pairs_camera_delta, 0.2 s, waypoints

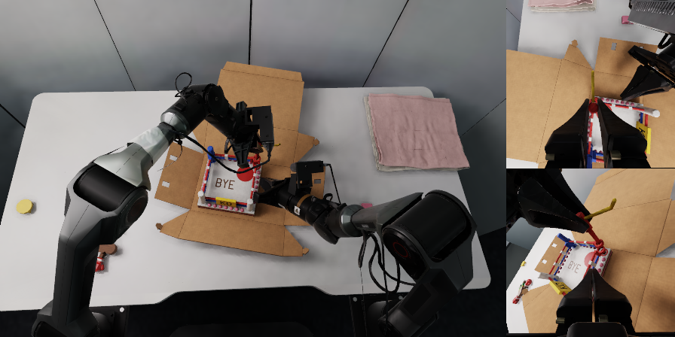R 30 34 848, -59 -33 74, 79 -6 61, 0. L 10 -55 836, 47 35 81, 3 91 -41, 13. Camera 859, 3 -41 -91

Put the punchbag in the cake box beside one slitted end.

R: position x=+11 y=+6 z=-10 rotation rx=-0.3 ry=-0.1 rz=+0.0 | L: position x=+1 y=+4 z=-2 rotation rx=+0.7 ry=+0.7 rz=+0.3 grip=-13
